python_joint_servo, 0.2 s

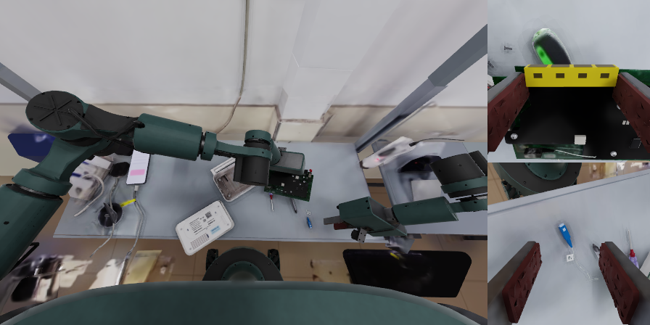R joints 32 44 109 124 -138 5 -64, 341 -274 91, -6 52 -85, 28 83 48, 38. L joints -27 112 21 -73 -89 47 -82, 517 -136 95, 14 -39 -91, -30 -89 33, 55. Base. Head 0 66. Camera 305 -1 626, 41 0 -91, 0 -100 0
right.servo_j([0.551, 0.767, 1.897, 2.162, -2.401, 0.086, -1.125])
right.gripper.move(0.038)
left.servo_j([-0.464, 1.957, 0.372, -1.269, -1.548, 0.828, -1.437])
left.gripper.move(0.055)
base.move(0.000, 0.000, 0.000)
head.move(0.001, 1.152)

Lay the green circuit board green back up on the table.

right.servo_j([0.628, 0.722, 1.787, 2.151, -2.419, -0.054, -1.113])
left.gripper.move(0.014)
base.move(0.000, 0.000, -0.004)
head.move(0.000, 1.152)
